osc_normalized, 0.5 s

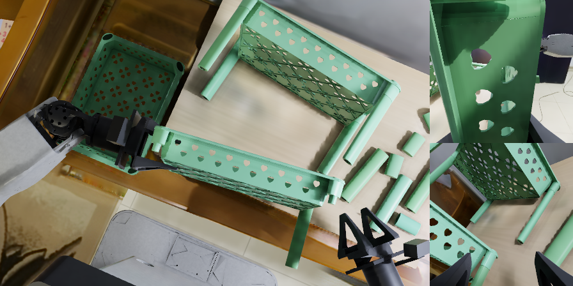R 358 -256 337, 72 68 -15, 47 -63 -62, 61. L 326 93 395, 10 -99 0, -99 -10 2, 44. Camera 245 -19 1284, 14 6 -99, 40 -92 0

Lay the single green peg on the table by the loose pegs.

[-0.361, 0.335, -0.219, -0.048, 0.496, -0.266, -0.07, 0.000, 0.000, 0.000, 0.000, 0.000, 0.000, 1.00]
